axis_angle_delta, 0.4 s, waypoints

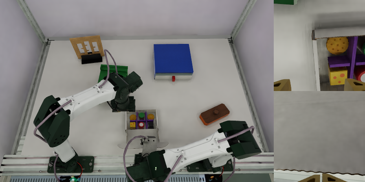R 9 -12 83, 41 20 -89, 1 -98 -21, 0. L 221 65 102, 6 -6 -100, -2 -100 5, 43. Camera -168 6 954, 50 0 -87, -1 -100 -1

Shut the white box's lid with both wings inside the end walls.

right position: -0.1 0.0 0.0; rotation: -0.02 1.00 -0.08 0.5
left position: -1.0 3.0 4.0; rotation: -0.31 -0.49 -0.81 21.1; gripper: 4.5
